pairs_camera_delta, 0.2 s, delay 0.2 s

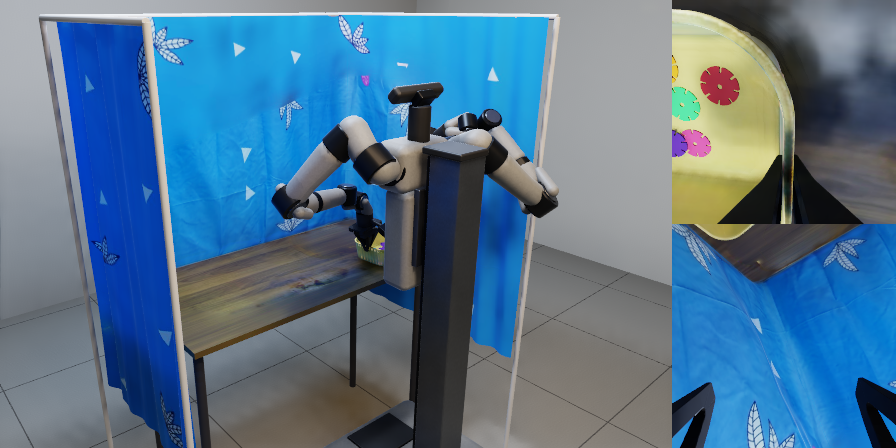R 282 -233 1916, -48 38 79, -88 -21 -43, 89. L 105 80 2005, 9 90 43, -68 37 -64, 6. Camera 824, 0 -94 -34

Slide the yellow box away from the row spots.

L: position x=-18 y=+10 z=-22 rotation rx=-0.4 ry=-0.1 rz=+0.4 grip=-5
